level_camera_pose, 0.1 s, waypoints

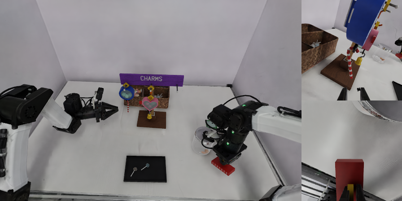R 283 588 324, 3 100 -6, 84 1 54, 7. L -156 573 576, 97 4 25, 25 -34 -91, 16. Camera 691, 1 67 75, 100 -2 0
R571647331503600494584501554007 L461643394597504525525466409016

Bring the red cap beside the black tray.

R569648331500600494583503555003 L461643394597504525525466409017
